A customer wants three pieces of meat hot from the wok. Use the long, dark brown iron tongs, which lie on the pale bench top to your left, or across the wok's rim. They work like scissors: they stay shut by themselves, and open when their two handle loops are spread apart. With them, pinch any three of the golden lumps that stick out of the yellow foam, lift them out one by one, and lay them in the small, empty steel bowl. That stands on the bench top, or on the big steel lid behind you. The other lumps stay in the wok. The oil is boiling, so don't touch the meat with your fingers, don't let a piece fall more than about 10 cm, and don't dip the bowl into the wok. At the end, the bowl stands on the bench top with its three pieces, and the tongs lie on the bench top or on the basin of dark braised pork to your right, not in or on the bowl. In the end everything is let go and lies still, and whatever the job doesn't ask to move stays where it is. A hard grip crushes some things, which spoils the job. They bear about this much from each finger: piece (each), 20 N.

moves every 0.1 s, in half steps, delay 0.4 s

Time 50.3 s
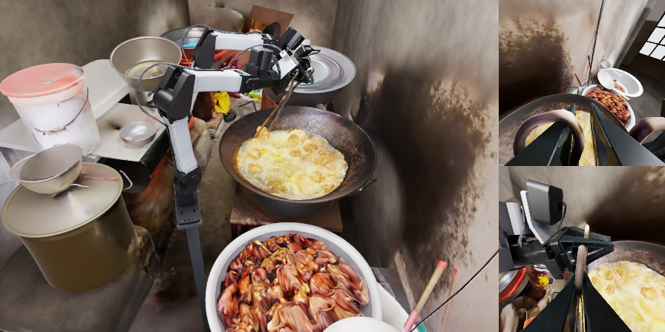C539 R538624530567526570555547430006 L556627526552524418419482444023

R516508484501510504495 L498496505500502494500
R514510487501510504495 L496500508
R513510487501508504495 L496500508
R513510487501508504495 L496500508
R511510490499508504495 L496502506
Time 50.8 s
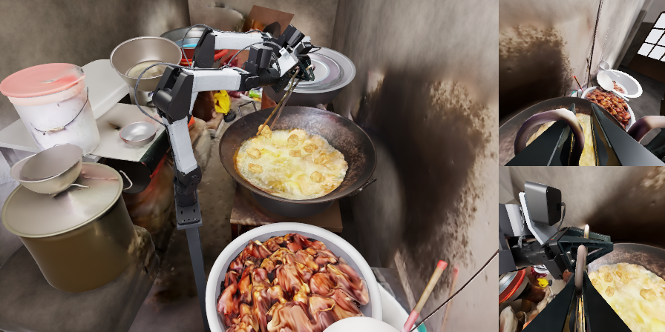C539 R538621529568525569554546430006 L556624525551522417418483445023

R511510490499508503495 L496502506
R511510490499506503495 L496502506
R511510490499506503495 L496502506
R511510490499506503495 L496502508
R509508489 L496500506502498499500
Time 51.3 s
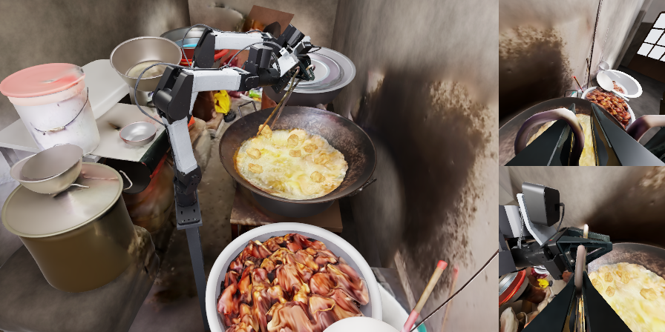C539 R539621529569525568553547430006 L556624525551521416418484446023

R508504487501504502495 L493498504
R505498484503498503495 L489492504504492499500
R499492479505494502495 L487486505504486501500
R494482477508488504495 L480476503507480502500
R490472472510484503495 L475466502509476501500
R488468472510480503495 L473464503510472503500
R492468475510478505495 L475464507510470505500
R493470479508478506495 L474466511508468506500
